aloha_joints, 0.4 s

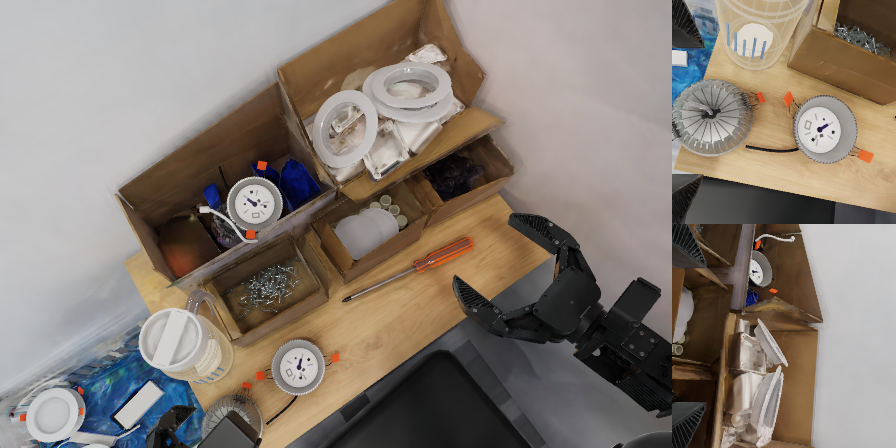R joints 73 -9 -5 -149 -6 -6 3, 270 -227 210, 96 14 -24, 15 -99 2, 108. L joints -15 72 -45 -151 16 69 -28, 272 190 71, 19 -28 -94, -97 -20 -14, 104. Camera 236 30 816, 24 -20 -95, -60 -80 1
[-0.261, 1.250, -0.789, -2.629, 0.288, 1.209, -0.495, 0.96, 1.281, -0.149, -0.096, -2.593, -0.113, -0.101, 0.054, 1.00]

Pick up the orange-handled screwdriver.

[-0.369, 1.168, -0.904, -2.625, 0.186, 1.144, -0.596, 0.38, 1.281, -0.149, -0.096, -2.593, -0.113, -0.101, 0.054, 0.99]
